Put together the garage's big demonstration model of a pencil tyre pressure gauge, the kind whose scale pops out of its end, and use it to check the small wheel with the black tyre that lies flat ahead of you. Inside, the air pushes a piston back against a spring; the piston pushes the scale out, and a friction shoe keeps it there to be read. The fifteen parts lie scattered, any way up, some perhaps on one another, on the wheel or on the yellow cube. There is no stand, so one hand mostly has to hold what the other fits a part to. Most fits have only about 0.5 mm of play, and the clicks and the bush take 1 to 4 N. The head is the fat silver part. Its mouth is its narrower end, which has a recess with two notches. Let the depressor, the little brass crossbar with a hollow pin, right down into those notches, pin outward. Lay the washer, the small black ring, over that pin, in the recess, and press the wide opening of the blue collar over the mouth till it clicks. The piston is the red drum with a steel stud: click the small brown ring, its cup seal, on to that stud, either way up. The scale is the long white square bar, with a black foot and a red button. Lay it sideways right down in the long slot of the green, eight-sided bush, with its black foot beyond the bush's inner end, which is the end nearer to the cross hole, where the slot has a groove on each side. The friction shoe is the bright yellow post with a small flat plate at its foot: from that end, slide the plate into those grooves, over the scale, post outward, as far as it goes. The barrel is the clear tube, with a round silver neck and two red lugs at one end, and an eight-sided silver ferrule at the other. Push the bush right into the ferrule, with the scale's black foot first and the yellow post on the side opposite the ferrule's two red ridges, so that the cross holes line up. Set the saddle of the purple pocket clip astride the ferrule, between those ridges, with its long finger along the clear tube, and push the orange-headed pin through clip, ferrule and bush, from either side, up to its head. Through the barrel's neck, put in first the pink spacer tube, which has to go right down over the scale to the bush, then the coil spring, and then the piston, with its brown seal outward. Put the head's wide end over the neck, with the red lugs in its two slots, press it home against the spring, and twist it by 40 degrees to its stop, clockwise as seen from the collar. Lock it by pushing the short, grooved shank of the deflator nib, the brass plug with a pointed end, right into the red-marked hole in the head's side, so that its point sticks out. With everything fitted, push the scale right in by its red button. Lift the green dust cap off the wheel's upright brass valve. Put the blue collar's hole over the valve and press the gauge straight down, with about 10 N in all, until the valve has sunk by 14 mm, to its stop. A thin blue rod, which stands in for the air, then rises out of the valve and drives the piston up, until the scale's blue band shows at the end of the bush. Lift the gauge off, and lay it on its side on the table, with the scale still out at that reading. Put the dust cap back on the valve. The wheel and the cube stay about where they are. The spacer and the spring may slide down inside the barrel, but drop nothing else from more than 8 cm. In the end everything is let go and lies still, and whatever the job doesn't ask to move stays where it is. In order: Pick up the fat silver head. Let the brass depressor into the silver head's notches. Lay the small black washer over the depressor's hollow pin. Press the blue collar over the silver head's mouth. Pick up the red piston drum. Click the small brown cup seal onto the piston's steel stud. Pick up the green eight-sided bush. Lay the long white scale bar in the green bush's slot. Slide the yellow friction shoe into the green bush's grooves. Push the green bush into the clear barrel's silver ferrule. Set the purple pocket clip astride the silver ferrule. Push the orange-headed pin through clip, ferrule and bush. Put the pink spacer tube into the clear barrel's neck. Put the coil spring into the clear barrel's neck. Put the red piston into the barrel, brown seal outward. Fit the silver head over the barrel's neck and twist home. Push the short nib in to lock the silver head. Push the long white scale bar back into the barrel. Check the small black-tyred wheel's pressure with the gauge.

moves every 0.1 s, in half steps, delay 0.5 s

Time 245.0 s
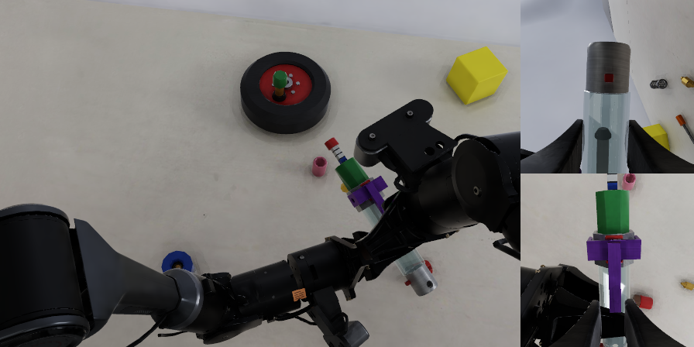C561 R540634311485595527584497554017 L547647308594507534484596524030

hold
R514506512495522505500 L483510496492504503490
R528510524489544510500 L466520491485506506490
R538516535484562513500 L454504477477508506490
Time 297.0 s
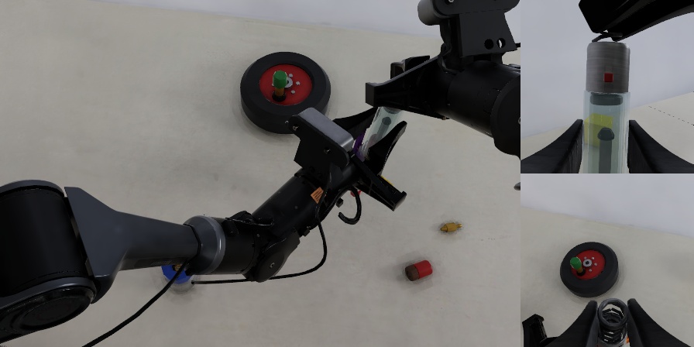C561 R542614347476562575597510523021 L543633344572494569569497427030

R500500500500500500506
hold
hold
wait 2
R504500499
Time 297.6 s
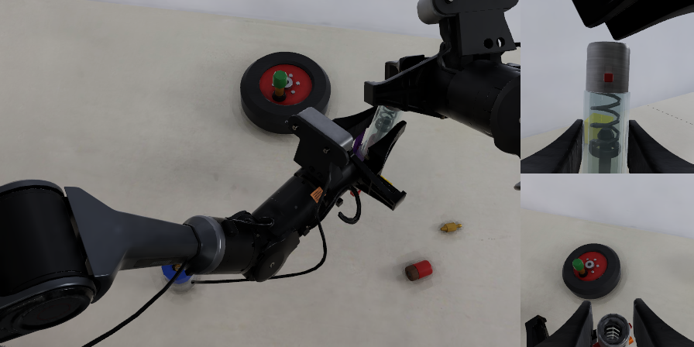C561 R542613347475561575597511523030 L543633344572494569569497427030

R506500499
R511482476
R518466455
R516470459
R513488476
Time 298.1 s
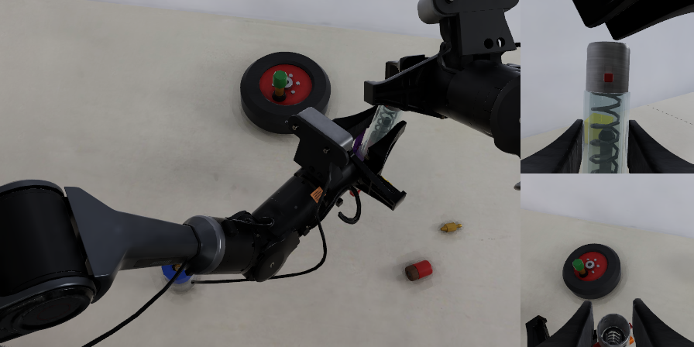C561 R542613347475561575597511523029 L543633344572494569569497427030

R507504491
R505508495
R505508495
R506506497
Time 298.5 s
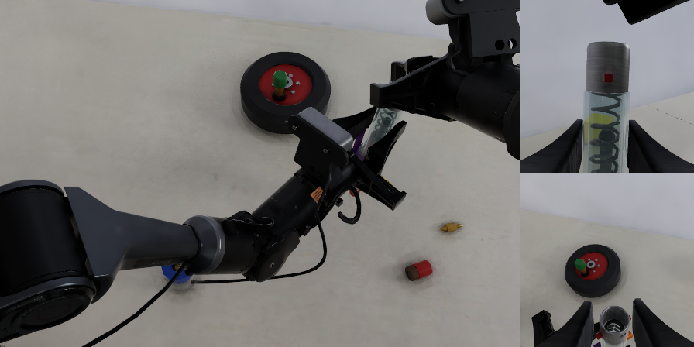C561 R543608343475560576597511524029 L543633344572494569569497427030

R504506497
hold
hold
hold
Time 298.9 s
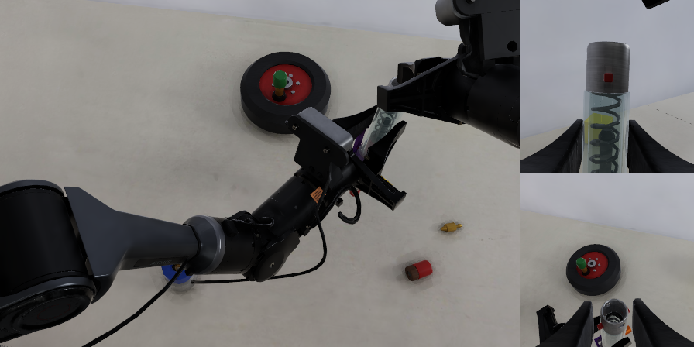C561 R543608342475560576597511524029 L543633344572494569569497427030

hold
R509536480491492481500 L487494522504494499490
R518570461484482460500 L474488542508490499490
R530596441478472447500 L477488536508492499490
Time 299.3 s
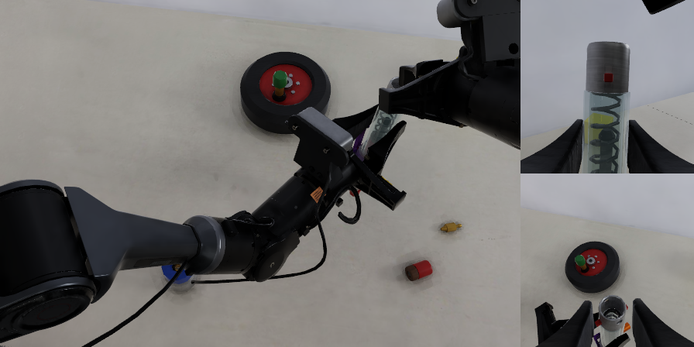C561 R544609342475561575597511523029 L543633344572494569569497427030

R534604432477468441500 L484492529506494499490
R537602426477464441500 L494496513
R539600421477462441500 L501498506
R540596419477460443500
R538594417476458445500 L504500499
R534590418476454449506 L504500499
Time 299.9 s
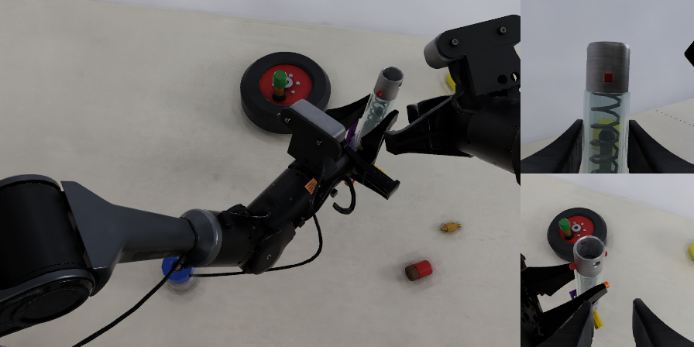C561 R549622333483574565594492533029 L540631349569492572572497430030

R529586421475452451506
R522576430473450454500
R515568439473448455500
R509556452474446459500
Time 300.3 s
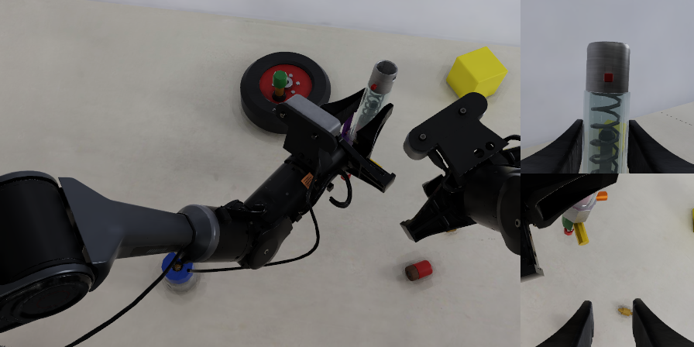C561 R556637321495585553582473551029 L540631349569491572572498431030

R506554457470446460500
R501548469468446460505
R498544476466446461505
R494538489468446460500
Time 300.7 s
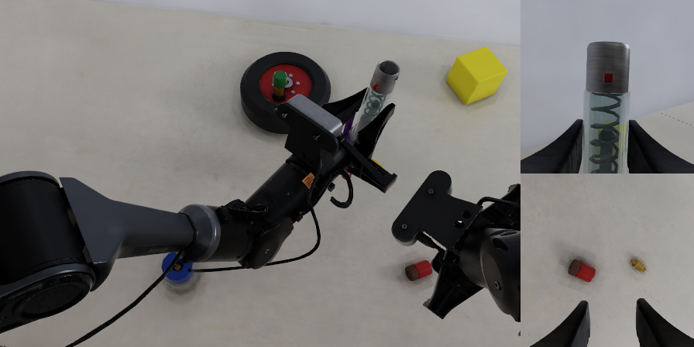C561 R562652306508592538554464576034 L540631349569491571572498430030

R490534498467446458500
R480530513469448458500
R469526525471448456500
R449528540475448455500
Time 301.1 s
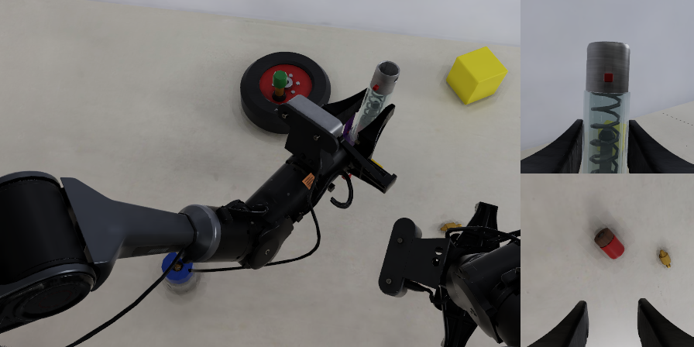C561 R562658301517594529526468591038 L540631349569491571572498430030

R434532548477448455500
R451524536485464470500
R474514518491482483500
R495506505497494492500
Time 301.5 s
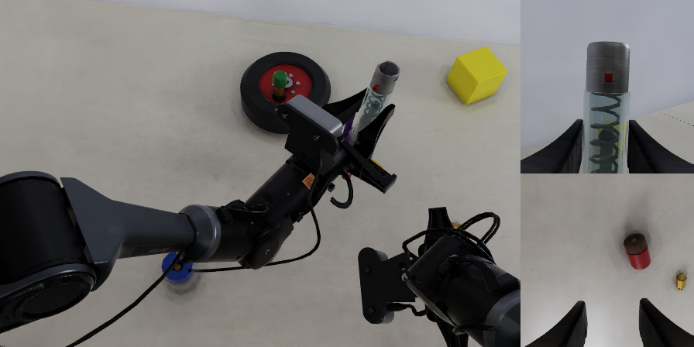C561 R560664301532593519489484598039 L540631349569491571572498430030

R500504500497498494500
hold
hold
hold
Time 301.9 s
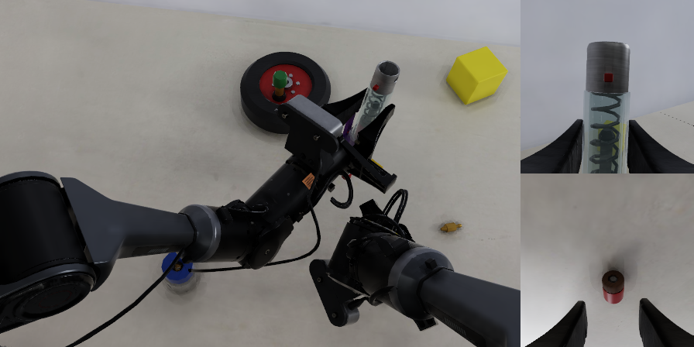C561 R552668307543588519466497594039 L540631349569491571572498430030

hold
hold
hold
hold
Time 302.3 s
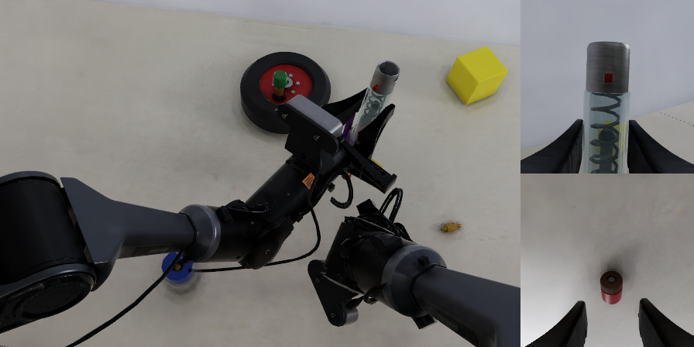C561 R552669307545587518465498594039 L540631349569491571572498430030

hold
R511516504
R520528509
R522536509500502502500
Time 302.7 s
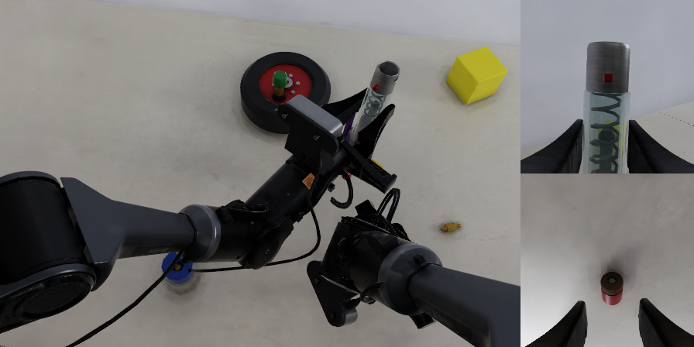C561 R552669307546587518464499593039 L540631349569491571572498430030

R521538507
R519534503
R514526502
R512522500
R512522500
R512522500
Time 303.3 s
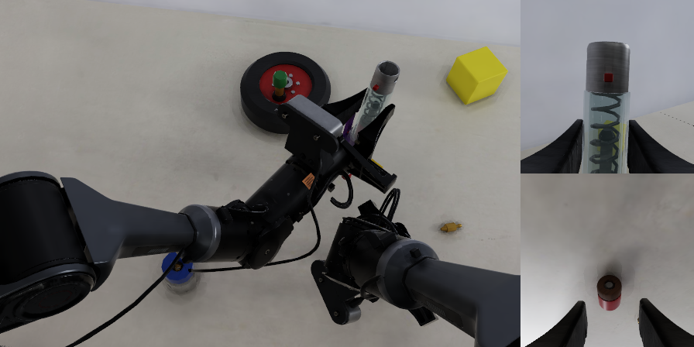C561 R555673309547586518465499594039 L540631349569491571572498430030

R512522498
R510520497
R507516495498502502488
R503512495498502502488
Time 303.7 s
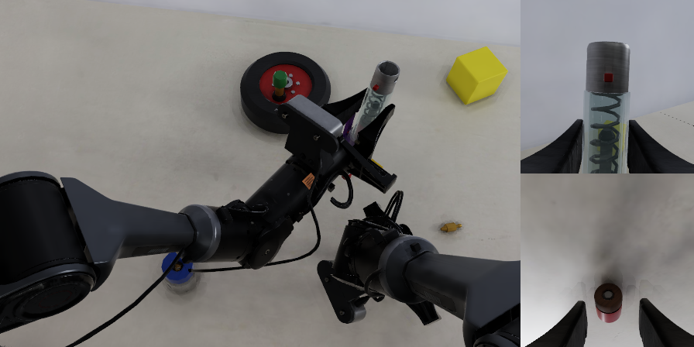C561 R556676310547586519465499594039 L540631349569491571572498430030

R503508495498502502466
R501506496498502502472
R502504498501502504479
R502504498501502504479
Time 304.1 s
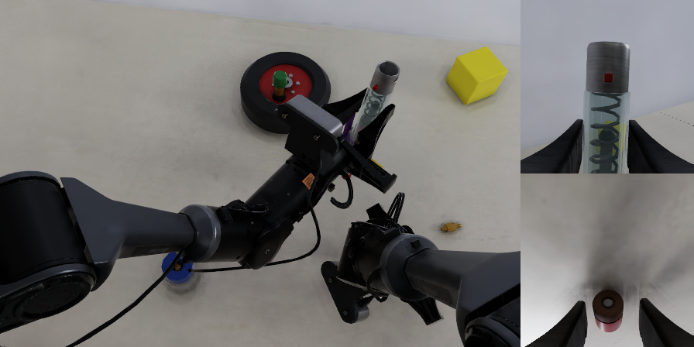C561 R558678310547586519465499594036 L540631349569491571572498430030

R502504498500502502479
R501504496
R501504496
R501504496
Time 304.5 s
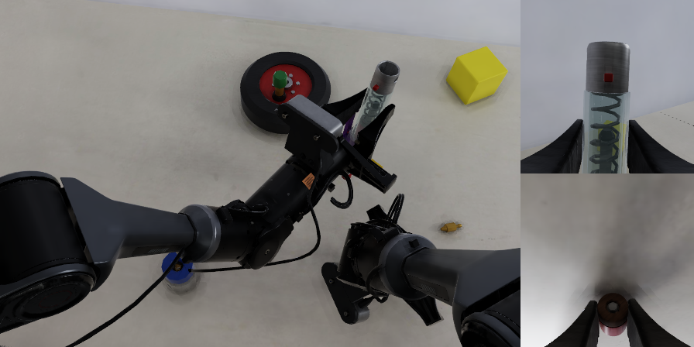C561 R558678310547586518465499594021 L540631349569491571572498430030

R501504496
R501504496
R501504496
R501504496
R501504496
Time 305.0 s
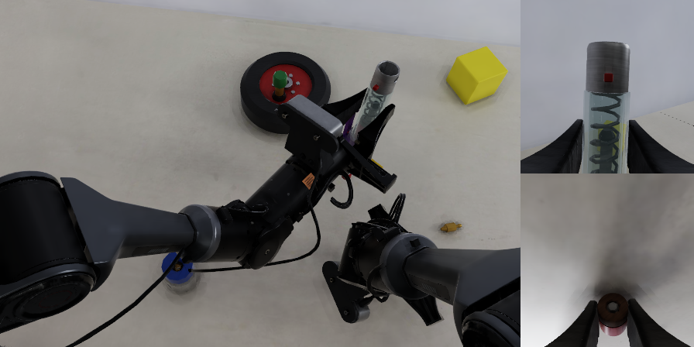C561 R558678310547586518466499594021 L540631349569491571572498430030

R501504496
R501504496
R507468495500502502490 L508502497493508493490
R515434492500506502490 L515504494483518484490
R544410481506520499490 L515506492484516486490
R572400469510534499490 L510508497489510492490
R589402460518548501490 L504510501494504499490
R594406452523554507490 L500508502
R575418458531554516490 L500508502
R556426469538550523490 L498508502
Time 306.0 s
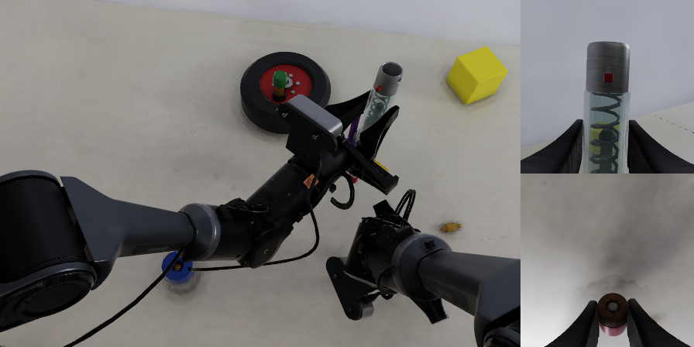C561 R560672310545587518469497595021 L542631348573490567567491426030

R530432496547544527490 L500506502
R513434516551538531490 L500504502
R494430543556532534490
R485424561560528536490
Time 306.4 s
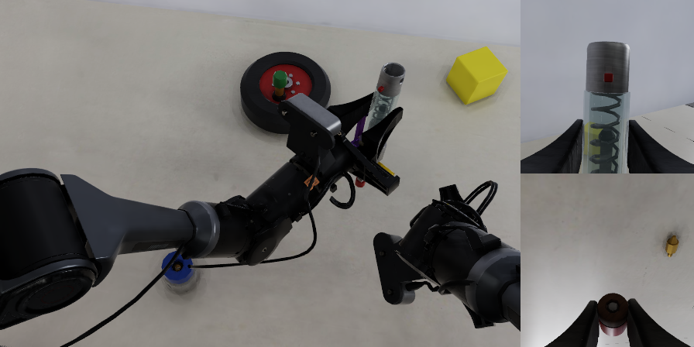C561 R574657305547587517496482598021 L542631348574490566565489425030

R475410577560528538490
R470400585561528539490
R465392588559528542490
R461388589555530544490
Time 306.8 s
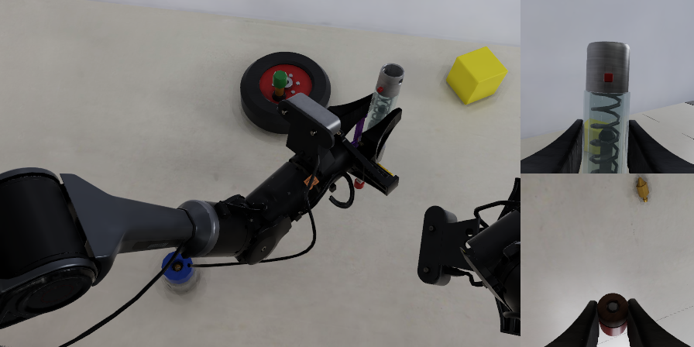C561 R579648305539587529523460589021 L542632348574491566565489425030

R454386586552530549490
R450390582546530554490
R439404578537528559490
R430412575532526562490
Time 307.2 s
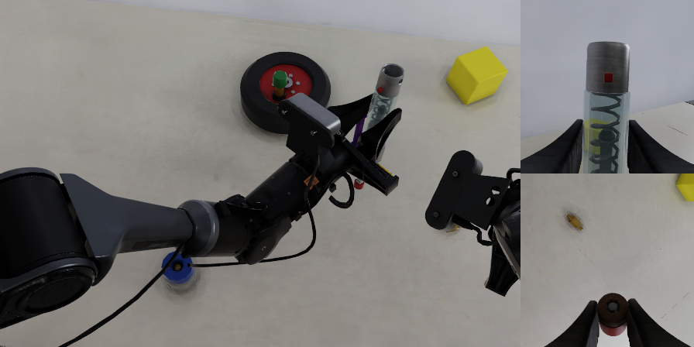C561 R576635317529582549545443568021 L542632348574491566565489425030

R420426571526524565490
R411436568520520568490
R401454565513516571490
R392466563507514574490
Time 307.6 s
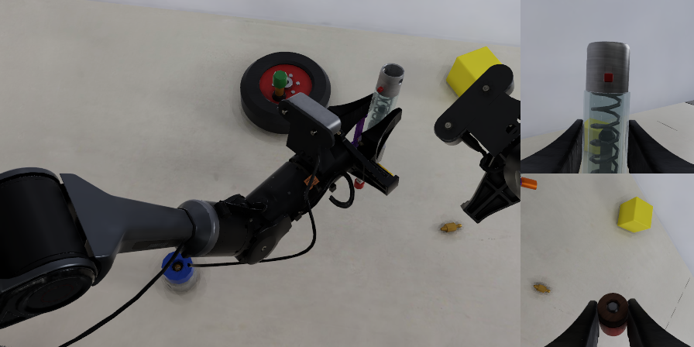C561 R571620329521574564568442545021 L542632348574491566565489425030

R389484557502510568490
R392494550499506563490
R420506532501502544490
R446512518504500528490
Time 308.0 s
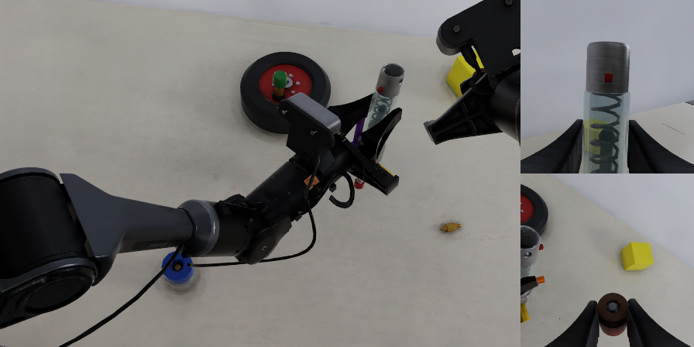C561 R559609343504569572592469525021 L542632348574491566565489425030

R469502507506498513490
R480498503505498507490
R482492503
R484490502
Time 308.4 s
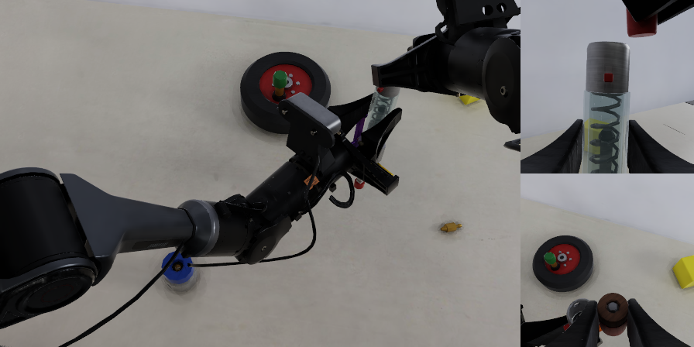C561 R544611351486569571598502518021 L542632348574491566565489425030

R484488500
R484490500
R488490500
R492492501
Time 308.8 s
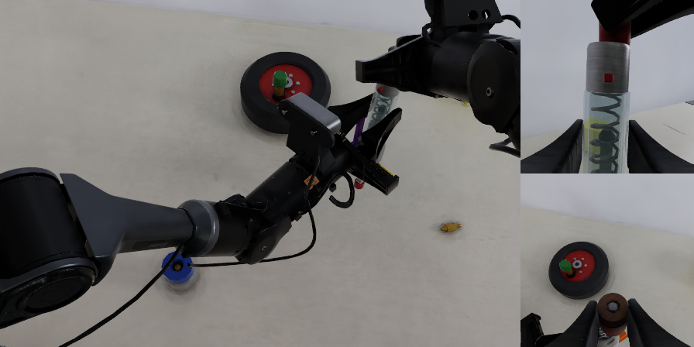C561 R542612352484567572598506517021 L542632348574491566565489425030

R496492501
R498494500
R500494500
R500494500
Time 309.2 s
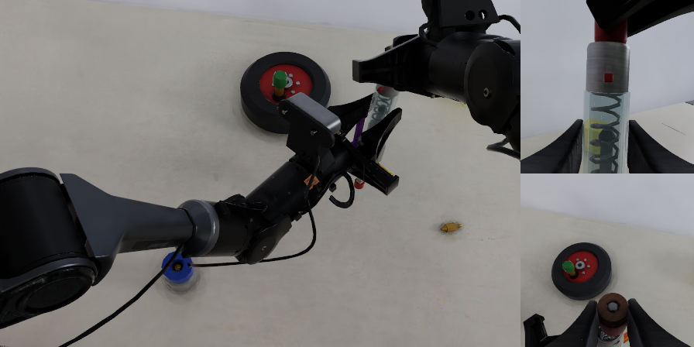C561 R541612352482566573598507518021 L542632348574491566565489425030

R500494500
R500494500
R500494500
R500496500
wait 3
R500500498
R497502494
R497502494
R499504496
R502508498
R504508497
R504508497
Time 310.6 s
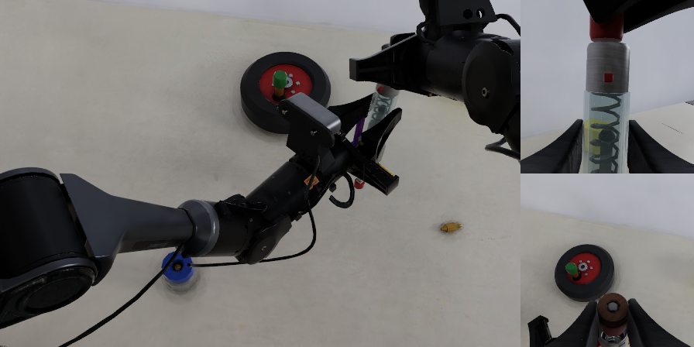C561 R540611352482566573598507518021 L542632348574491566565489425030

R502510498
R502508498
R502506498
hold
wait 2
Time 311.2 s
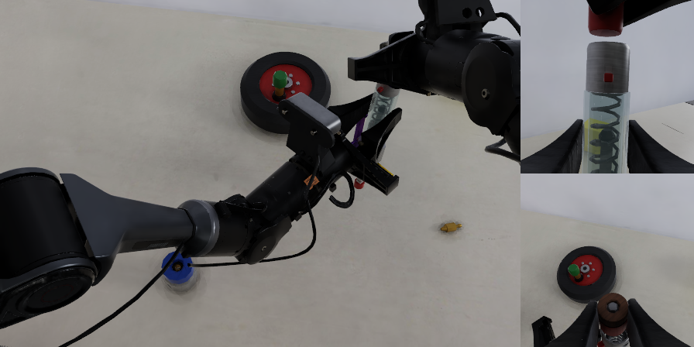C561 R540611351481565573598507519021 L542632348574491566565489425030

hold
R504502501
R506504501498500498490
R506502501
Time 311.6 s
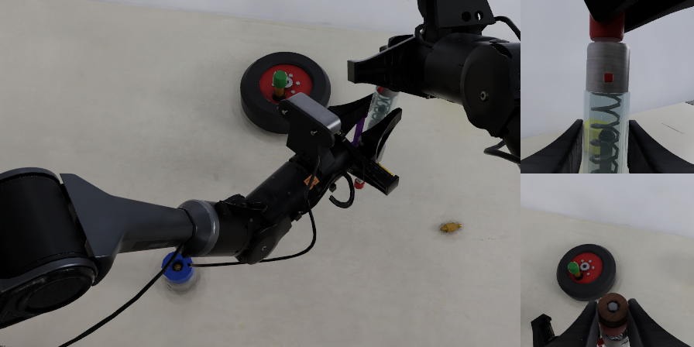C561 R540612351481566573598507518021 L542632348574491566565489425030

hold
hold
hold
hold
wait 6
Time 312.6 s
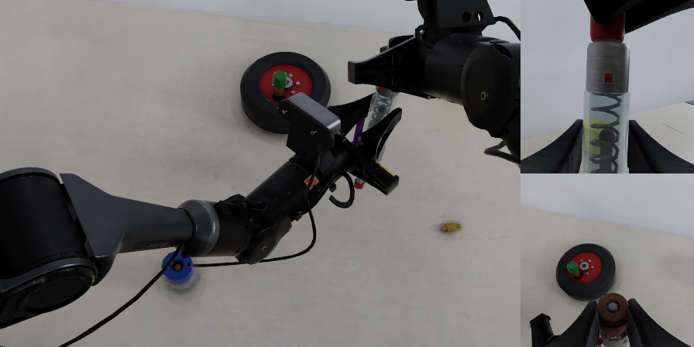C561 R540612351482566573598507519021 L542632348574491566565489425030

hold
hold
R498506500500498502490
R496510499
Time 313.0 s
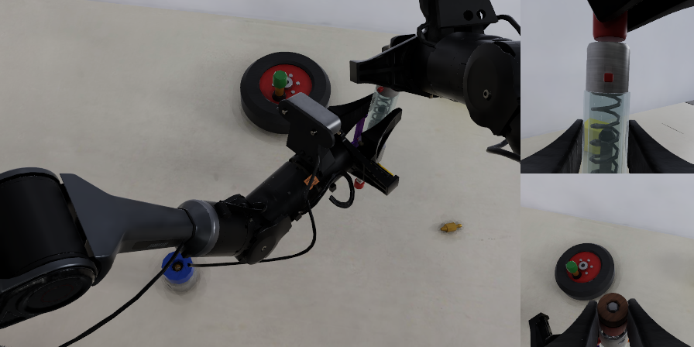C561 R540612351482566573598506519021 L542632348574491566565489425030

R495512497
R497516496
R498518498
R498518498
R497514496
R496508499
R496502499
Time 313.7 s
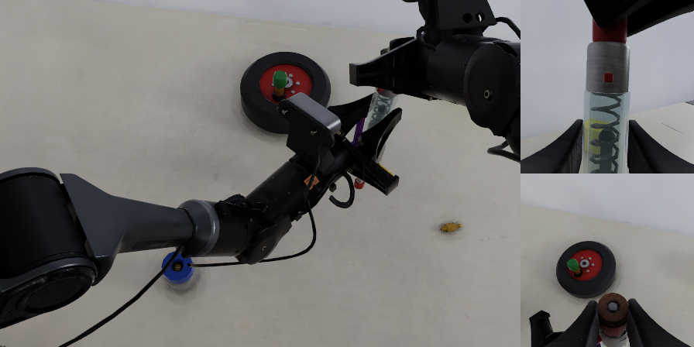C561 R540613351481567572598507520021 L543632348574491566565489425030

hold
hold
hold
hold
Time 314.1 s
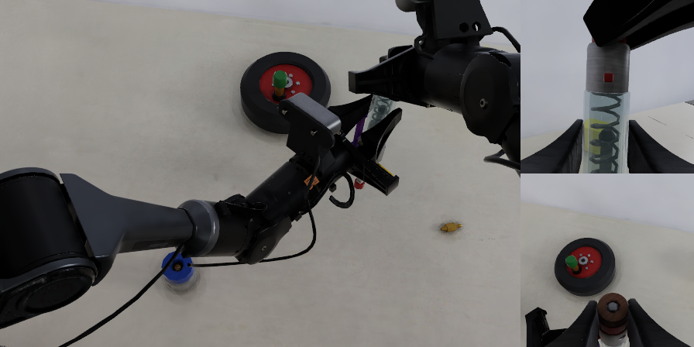C561 R540615350481567572598507520021 L543632348574491566565489425030

hold
hold
hold
hold
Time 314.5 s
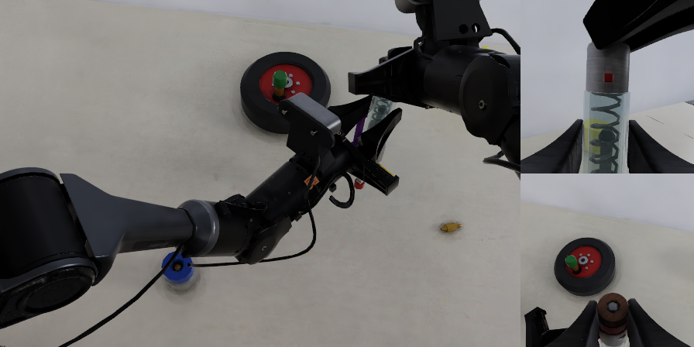C561 R540616350481567572598507519021 L543632348574491566565489425030

R500498500500500500514
R500498500500500500508
R500498500500500500506
hold
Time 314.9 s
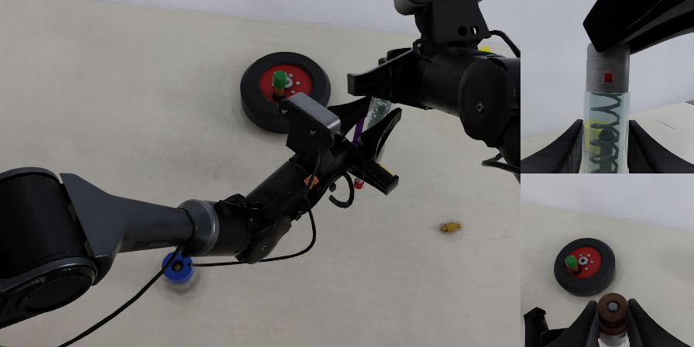C561 R540616351481566572598507519021 L542632348574492566565489425030

hold
hold
hold
R502498500
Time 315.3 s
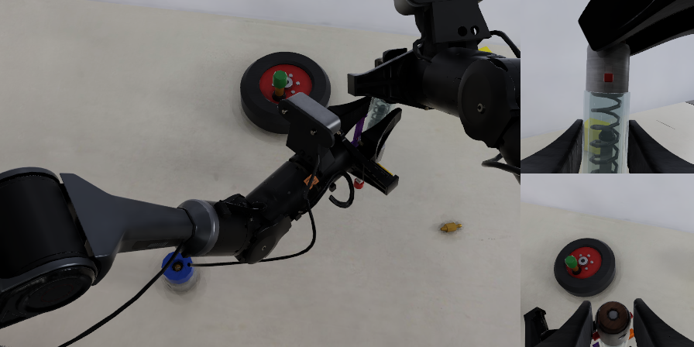C561 R540616350481566572598507519029 L542632348574492566565489425030

hold
R509480478
R514462457
R512468460
R510488474
R508508489
R507514495494502499500
R507514495
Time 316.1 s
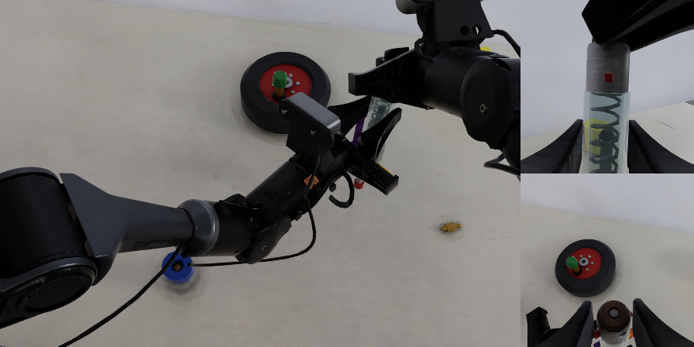C561 R540613349481566573598507520029 L542632348574492566565489425030

R506510497
R504508499
R502504500
hold
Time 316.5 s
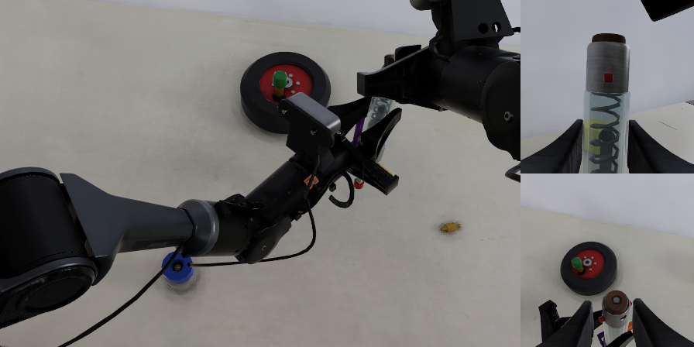C561 R541609346480565574598507520029 L542632348574492566565489425030

hold
R479486479506482483500 L481508497508504511490
R455468458509462468500 L463516493516508524490
R435462445512448458500 L446522492521510535490
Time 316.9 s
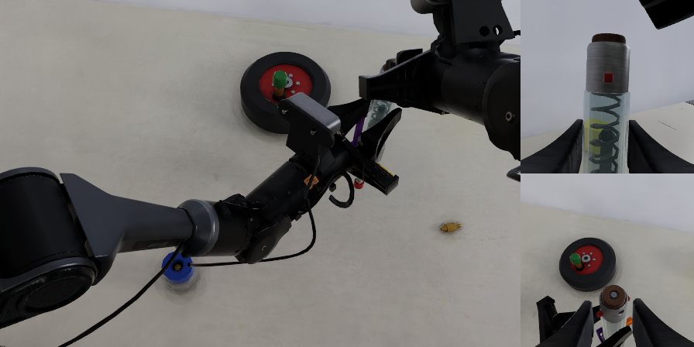C561 R541610345480566573598507520029 L542632348574492566565489425030

R426462440514440456500 L438520493524512539490
R425476444514440456506 L435516496526512537490
R426486448512438456506 L435516496526514537490
R426502452508438456508 L431518498528512538490
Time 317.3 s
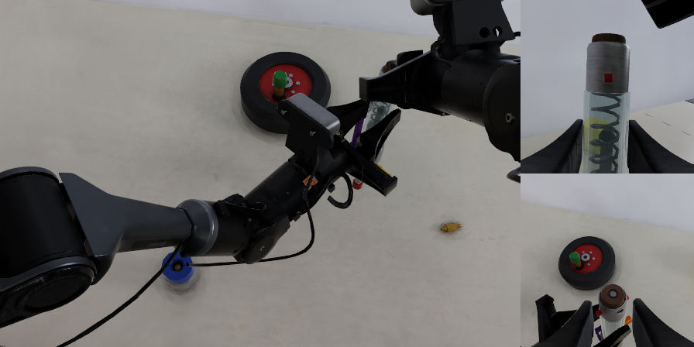C561 R540609343480566572597502525029 L541633348576493565564493424030

R426516454506438457505 L429518498528512538490
R424522455504438457505 L424520503528510538490
R423528457504436457500 L420520508528510538490
R423540459502436459505 L415524513526510539490
